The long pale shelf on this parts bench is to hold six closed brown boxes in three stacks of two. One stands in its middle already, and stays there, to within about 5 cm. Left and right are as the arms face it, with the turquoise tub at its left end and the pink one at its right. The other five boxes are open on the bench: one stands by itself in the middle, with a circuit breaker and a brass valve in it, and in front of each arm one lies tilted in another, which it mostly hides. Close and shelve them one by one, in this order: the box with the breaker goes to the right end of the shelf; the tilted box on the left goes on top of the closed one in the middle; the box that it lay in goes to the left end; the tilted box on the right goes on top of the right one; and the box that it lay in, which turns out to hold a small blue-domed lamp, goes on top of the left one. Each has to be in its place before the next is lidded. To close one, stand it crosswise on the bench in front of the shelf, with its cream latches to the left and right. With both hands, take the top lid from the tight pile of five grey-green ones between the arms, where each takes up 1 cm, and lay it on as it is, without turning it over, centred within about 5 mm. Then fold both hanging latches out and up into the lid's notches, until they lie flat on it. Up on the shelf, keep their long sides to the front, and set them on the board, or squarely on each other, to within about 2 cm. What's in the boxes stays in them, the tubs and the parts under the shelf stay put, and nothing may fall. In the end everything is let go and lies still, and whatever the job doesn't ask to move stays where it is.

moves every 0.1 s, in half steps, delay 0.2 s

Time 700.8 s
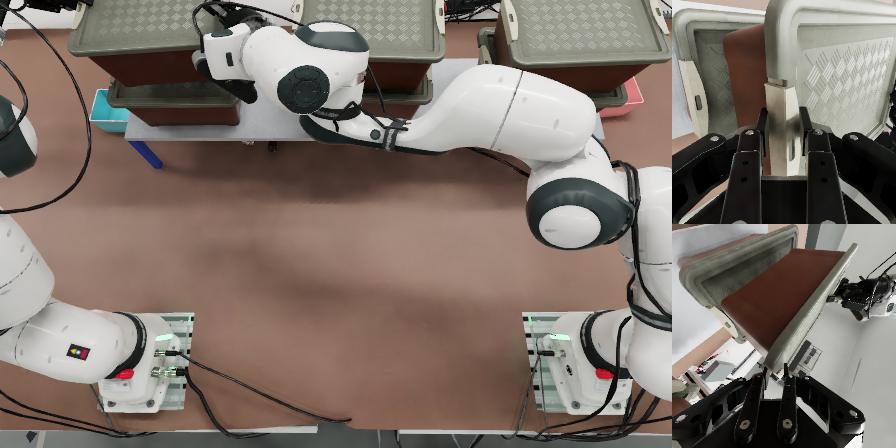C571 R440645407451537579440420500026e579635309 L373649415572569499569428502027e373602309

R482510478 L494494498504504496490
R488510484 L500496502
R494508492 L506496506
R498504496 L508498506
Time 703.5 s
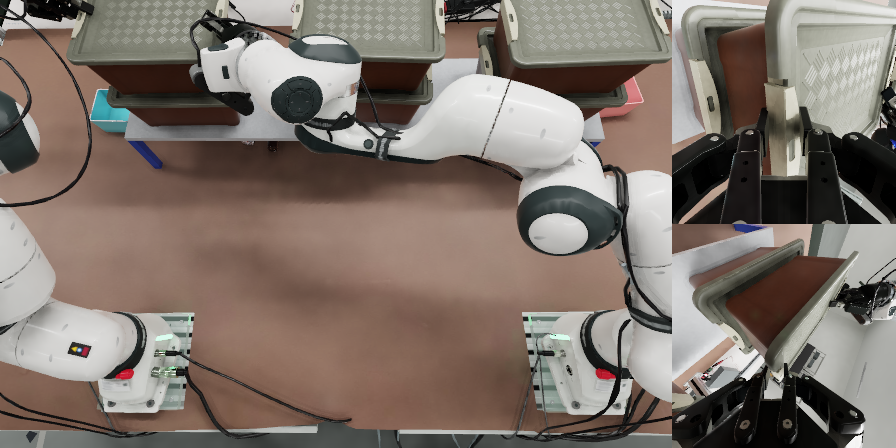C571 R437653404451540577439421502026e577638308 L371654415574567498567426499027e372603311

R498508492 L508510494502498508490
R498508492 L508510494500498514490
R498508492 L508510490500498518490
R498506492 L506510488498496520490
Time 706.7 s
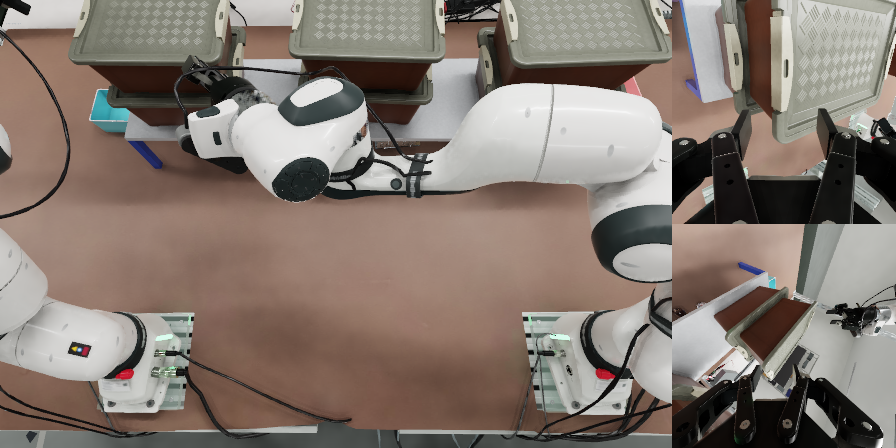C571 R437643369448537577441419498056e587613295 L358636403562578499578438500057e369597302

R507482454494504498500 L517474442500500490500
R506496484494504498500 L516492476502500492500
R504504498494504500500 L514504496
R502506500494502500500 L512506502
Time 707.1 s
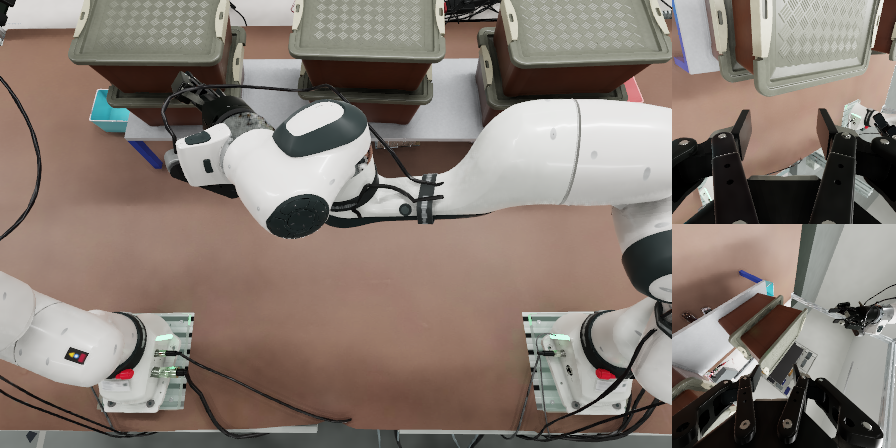C571 R438637357448536578441420498056e589607289 L358628389564577499577436500057e368591288

R500504500494502500500 L510502502
L506498502
L502496500
R498494500 L500496500
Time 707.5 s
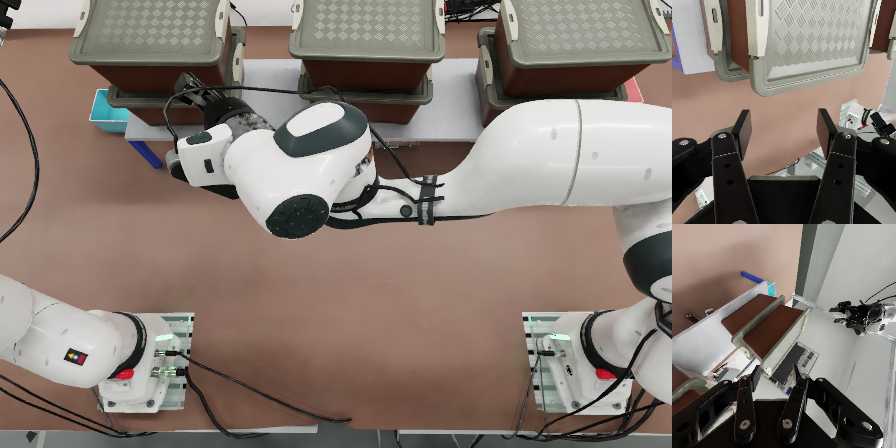C571 R439638357449538577441420500056e589607289 L359629389565576499576435500057e368590287

R496492500 L500496498
R496492500 L500496498
R496494500 L500496498
R496496500
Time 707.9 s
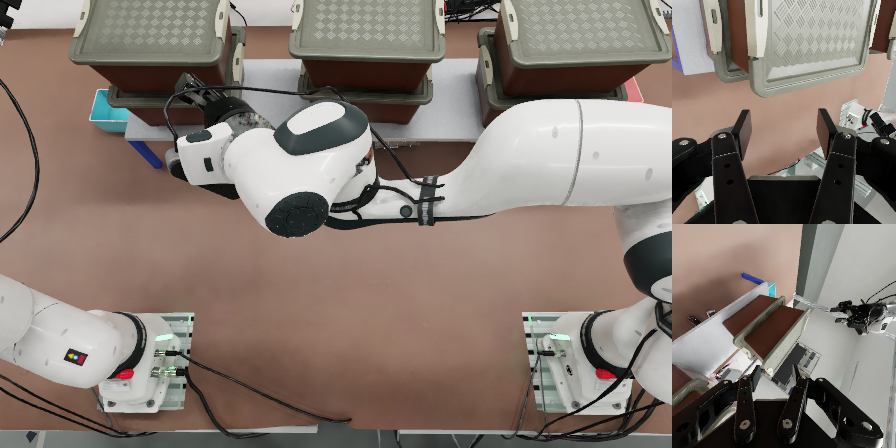C571 R439638357449539577441419501056e589607289 L359629389565576499576435499057e368590287

R496500500
hold
R496502500
hold
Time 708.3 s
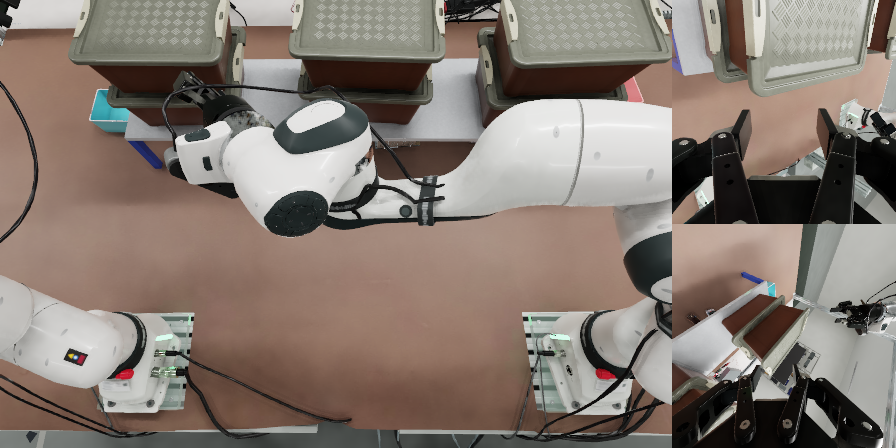C571 R439637357449538577440420501056e589607289 L360628389565576500576435499057e368590287

hold
hold
R498504502
R498504500
R498504500
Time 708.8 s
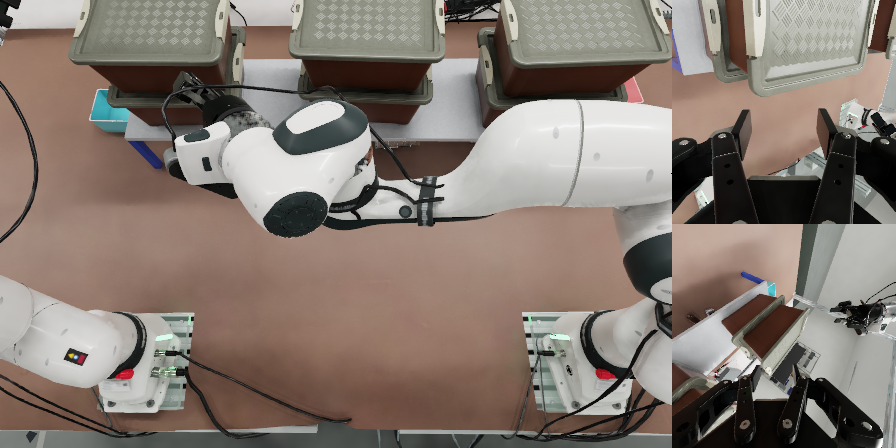C571 R439637357449538577440420501056e589607289 L359629389565576499576435499057e368590287

hold
hold
hold
hold
hold
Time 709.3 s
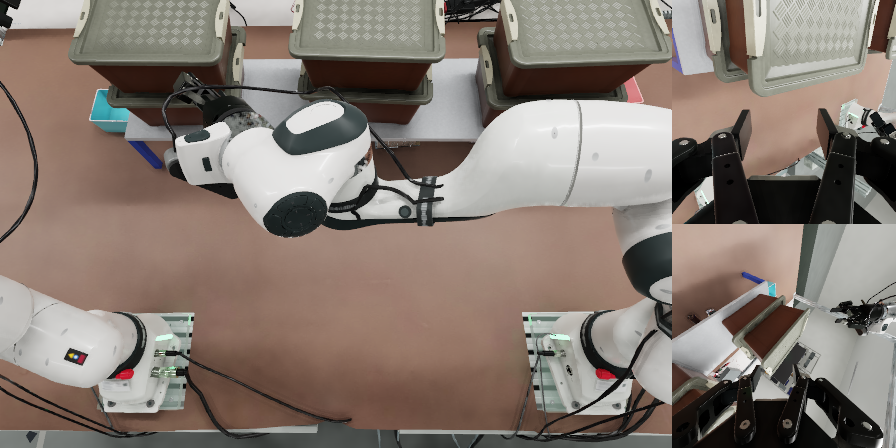C571 R439637357450538577440420501056e589607289 L359629389565576499576435499057e368590287

hold
hold
hold
hold
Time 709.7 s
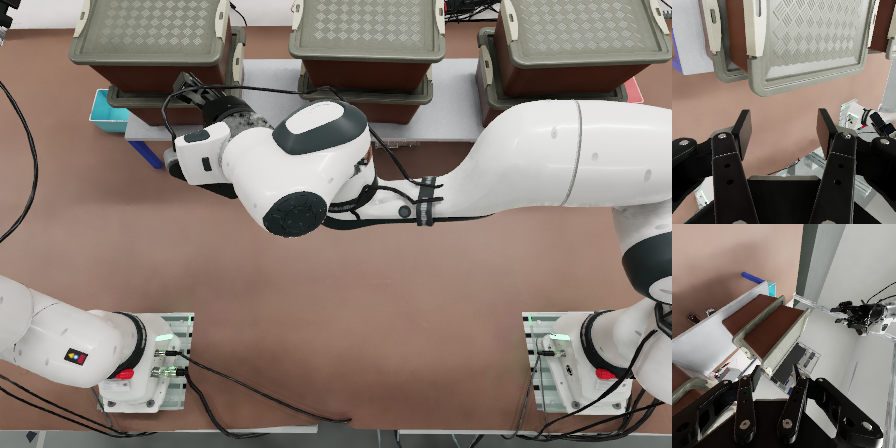C571 R439637357450538577440420501056e589607289 L359629389565576499576435499057e368590287

done
